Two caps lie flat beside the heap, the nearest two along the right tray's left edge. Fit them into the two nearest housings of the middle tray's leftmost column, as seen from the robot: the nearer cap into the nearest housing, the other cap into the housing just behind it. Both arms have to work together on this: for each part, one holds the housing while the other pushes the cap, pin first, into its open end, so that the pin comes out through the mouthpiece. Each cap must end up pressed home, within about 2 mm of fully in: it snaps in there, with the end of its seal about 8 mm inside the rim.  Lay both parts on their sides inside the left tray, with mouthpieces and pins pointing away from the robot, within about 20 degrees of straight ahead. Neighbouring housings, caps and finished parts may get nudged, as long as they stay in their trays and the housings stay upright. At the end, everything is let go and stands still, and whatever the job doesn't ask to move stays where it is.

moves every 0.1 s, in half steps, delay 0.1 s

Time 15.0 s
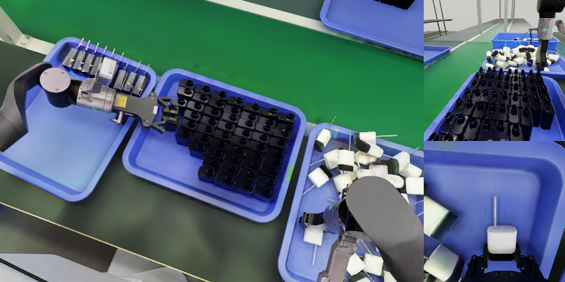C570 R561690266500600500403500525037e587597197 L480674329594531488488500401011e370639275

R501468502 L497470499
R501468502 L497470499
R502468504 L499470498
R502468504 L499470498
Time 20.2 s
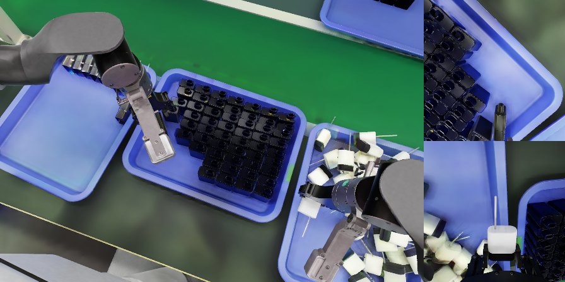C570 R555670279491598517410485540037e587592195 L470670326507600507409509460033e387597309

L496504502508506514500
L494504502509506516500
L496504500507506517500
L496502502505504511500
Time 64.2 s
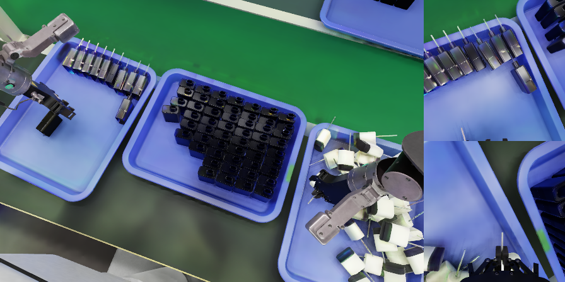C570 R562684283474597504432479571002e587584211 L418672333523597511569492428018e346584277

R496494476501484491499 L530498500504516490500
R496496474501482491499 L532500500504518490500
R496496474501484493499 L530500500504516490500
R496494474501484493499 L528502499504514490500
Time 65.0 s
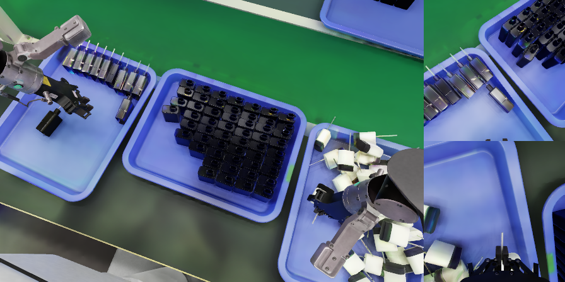C570 R561682273485599501416487553002e587584203 L430670335540591511548489413018e347584279

R496496474501484493499 L528502499504516490500
R497496473501482493499 L528502499504516490500
R496496474501484493499 L526502500504516490500
R496494474501484493499 L526502500502516490500
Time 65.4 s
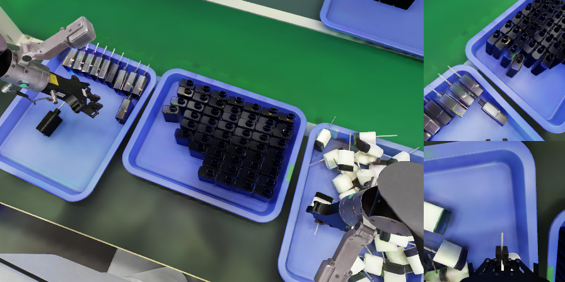C570 R561681268490600500410491543002e587584198 L436669335548587509537489408018e349583281

R496494474501484491499 L528502499502516490500
R496496474501484491499 L529502501504516490500
R496496474500484494499 L526502500504516490500
R496498476500484494499 L523502499503514492500
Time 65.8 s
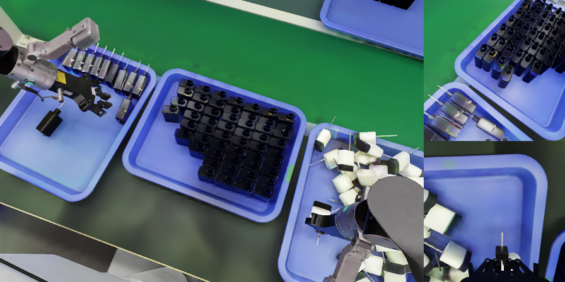C570 R561681262496600500406496533002e587585194 L442669336556583506525490404018e351583284

R498498479501486493499 L523504499503514492500
R497502482500490496499 L522504500503512492500
R498506484501494497499 L517504499501510493500e506510508
R498512486 L519502499501512493500e506510510
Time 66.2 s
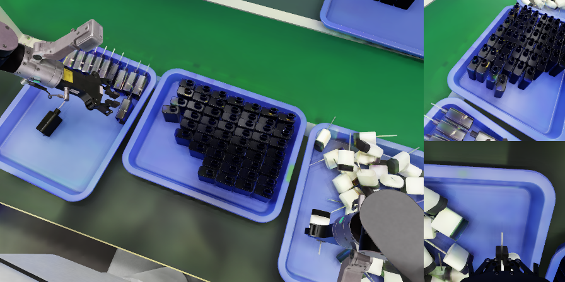C570 R561681259500600500403500526002e586586191 L447669336560580503516492402018e353583286

R496518486 L522500500503512492500
R497518488 L522500500503512492500
R498518490 L522502500503512492500
R499516492 L518502501503510492500
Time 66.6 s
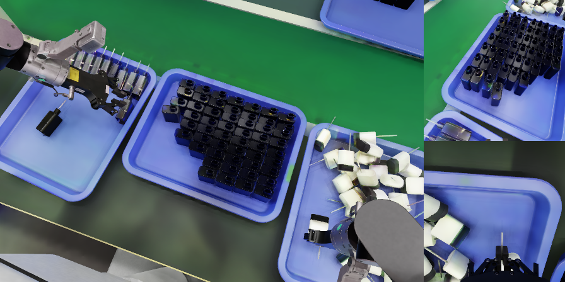C570 R561684257500600500403500525002e586586189 L451668337565576500508494400018e354584288

R499512492 L515502500502508495500
R500512494 L513502499502508495500
R500512496 L513500499502508495500
R500512496 L511502500501508497500
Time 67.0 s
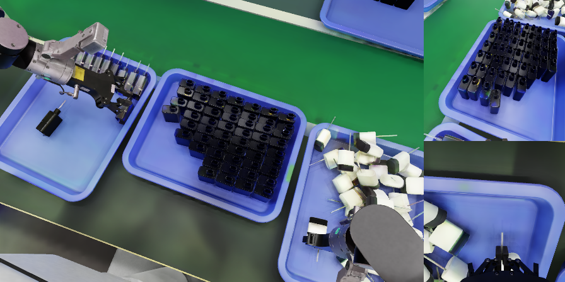C570 R561687255500600500403500525002e586587189 L454668337568573497501496400018e356584291

R500510496 L511500500501506497500
R498508496 L511500500502506495500
R499506498 L506502500
R499506498 L506502498
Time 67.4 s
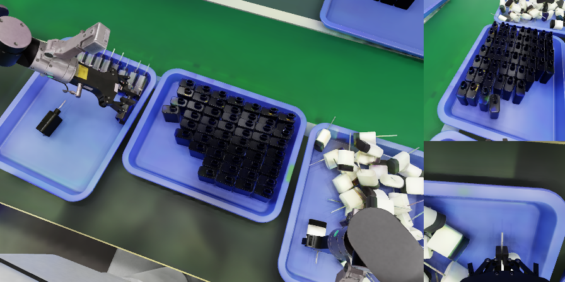C570 R561688255500600500403500525002e586587189 L456668337569572496497498400018e358584292

R500506500 L507500497499504498500
R500508500 L508500499501506497500
R500508500 L509502501501504497500
R499508498 L508502499501504497500
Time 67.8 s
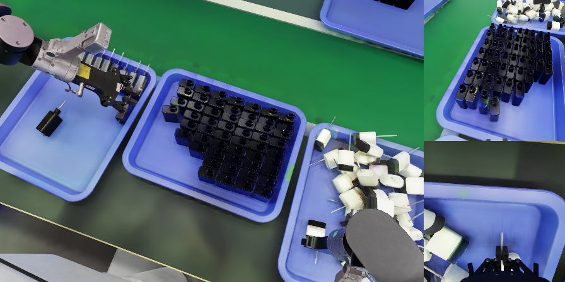C570 R561689255500600500403500526002e586587189 L457667337570571495494498400018e359584293

R500506500 L506502498
R500506500 L504502498501504497500
R501506502 L506500500500504496500
R500508500 L508500499500504496500
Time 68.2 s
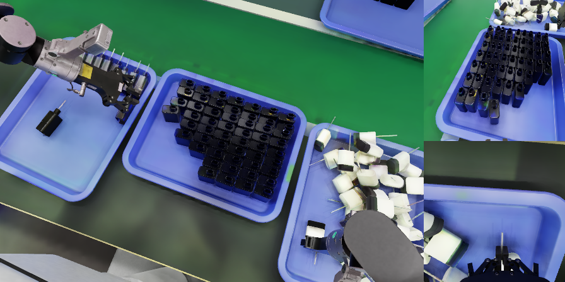C570 R561690254500600500403499526002e586587190 L459667338571570493491500400018e360585294

R500508500 L508502499501504497500
R500508500 L508502499501506497500
R501506502 L506502498
hold
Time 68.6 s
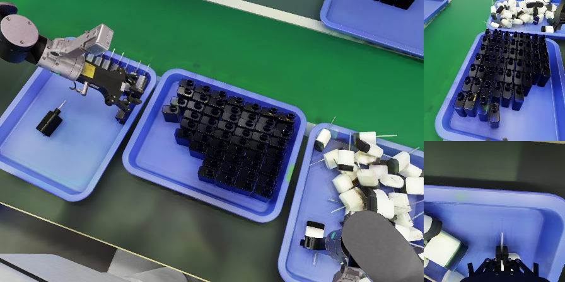C570 R561692254500600500403500526002e586587191 L460667338572569492488501401018e361585295

hold
hold
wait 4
R498502501500498500540 L511506500498498490500
R496502502500498500540 L521512498498498479500
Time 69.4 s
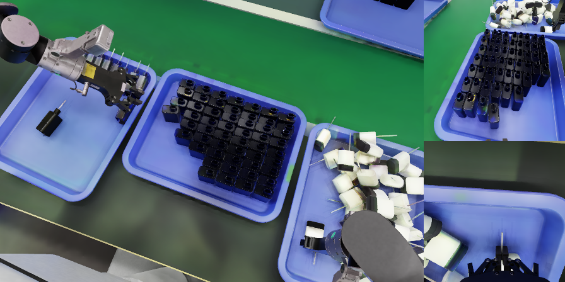C570 R561692254500600500403500525009e586587191 L461667337575566492488501401018e361586295

R496500502500500500538 L521520498496496476500
R496500502500500500519 L521522498496496476500
R496500502499500498507 L521522498497496477500
R496500500 L522522495495496478500
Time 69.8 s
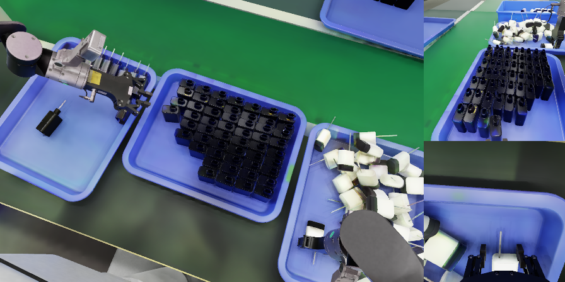C570 R561692255500600500403500526047e587587192 L466670337585552492490501400018e363591296

R494500500 L522520495495496478500
R494498500 L519520499496496480500
R494498500 L517518499498496484500
R496498500 L514516498499498487500
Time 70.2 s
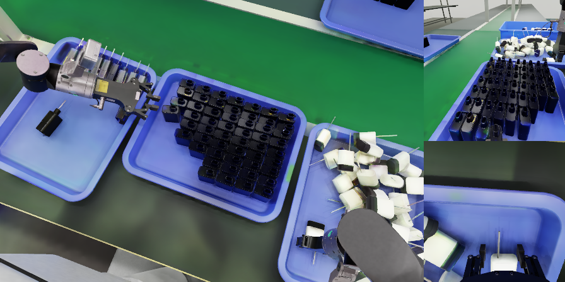C570 R560692255500600500403500526047e587587192 L470673337592538494493501400018e366597298

R496500502 L514510498498498490500
R496500502 L515508500497498493500
R496498500e500508496 L515506500500500494500
R496498500e500508494 L513506499500500496500
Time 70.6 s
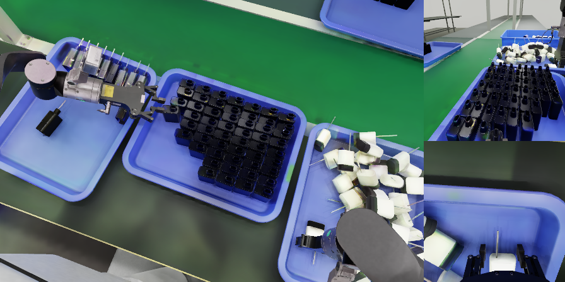C570 R560692255501600500403501525047e587587193 L473675336594533494493501400018e368600299

R495502498 L511504500
L511502500
L512500502
R500498504 L510500502
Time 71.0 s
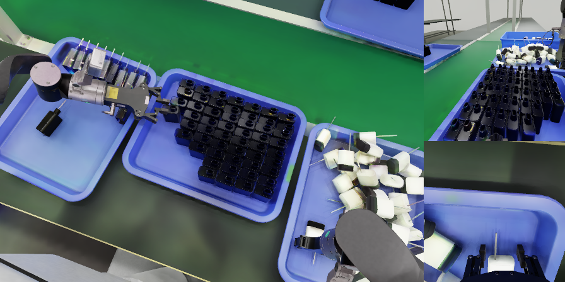C570 R559692254500600500403500525047e587588192 L475676336595532494493501400018e370601300

R500498504 L508500503
L507502501
R498498501 L507502501
L509502501
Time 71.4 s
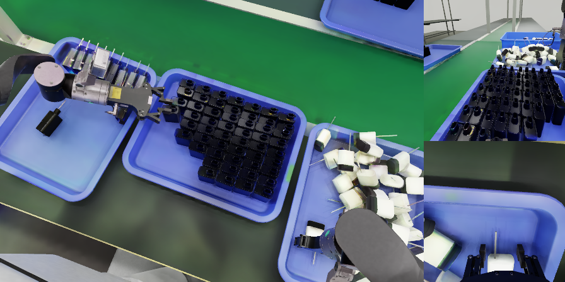C570 R559692255500600500403500525047e587588192 L477676336595532494493501400018e371602301

L507502501
L507502501
R498500501 L507502501499498498500
L509500501
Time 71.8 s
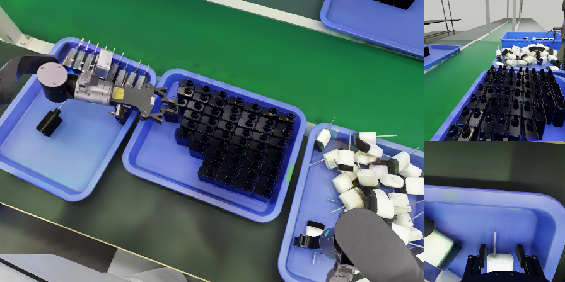C570 R559692255500600500403500525047e587588192 L479676336595531494493501400018e372602301

L507500501
L507500501
L505502502
L503500503
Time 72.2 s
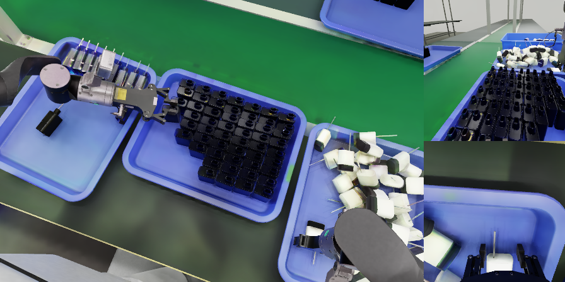C570 R559692255500600500403500525047e587588193 L480676335595531494493501400018e372603301

L502500504
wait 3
R510502524e503498523
R525500570500504500500e507496564
R531496587502506499500e505494576
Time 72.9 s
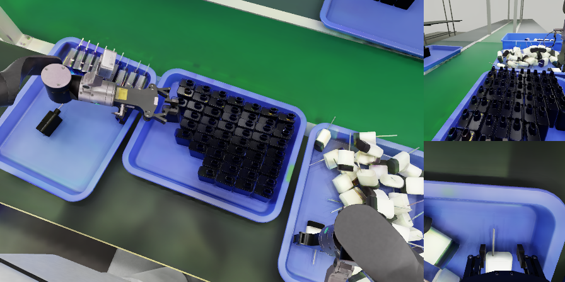C570 R560692260499600499404500526047e587587196 L480676336595531494494500400018e373603302

R520496554e501496543
R507498517
hold
hold
